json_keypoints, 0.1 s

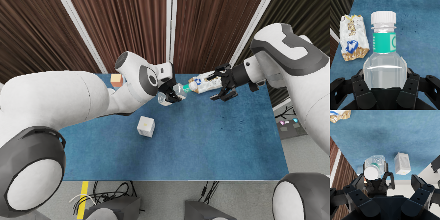R 561 -158 244, -9 71 -69, -99 -12 1, 85. L 583 -34 147, 9 -63 -77, -99 -14 0, 60. Camera 190 7 873, 38 2 -92, 7 -100 1
{"right": {"points": [571.8, -243.9, 327.7, 612.6, -151.8, 244.0, 508.5, -164.5, 244.9]}, "left": {"points": [572.8, 42.2, 238.9, 543.8, -39.3, 146.7, 622.7, -28.5, 146.7]}}

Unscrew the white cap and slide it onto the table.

{"right": {"points": [586.5, -235.9, 315.1, 627.2, -141.0, 234.7, 523.0, -153.7, 235.4]}, "left": {"points": [572.8, 42.2, 238.9, 563.7, -36.6, 146.7, 602.8, -31.2, 146.7]}}
